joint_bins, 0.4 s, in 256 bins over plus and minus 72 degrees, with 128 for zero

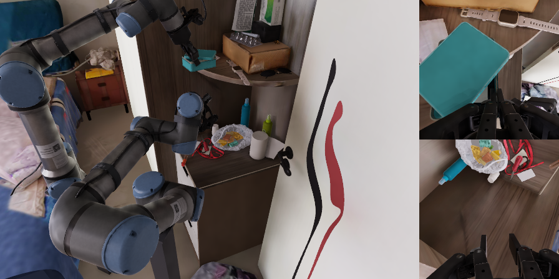R joints -85 -39 -143 -32 102 131, 339 -267 359, 78 29 -55, -60 59 -54, 33. L joints -127 -91 -71 -80 90 1, 397 -237 527, 37 -28 -88, -62 -79 -1, 3. Camera -525 -695 957, 72 31 -62, 40 -92 0

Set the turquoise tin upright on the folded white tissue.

168 123 130 95 95 185 96 126 118 139 124 143 100 1
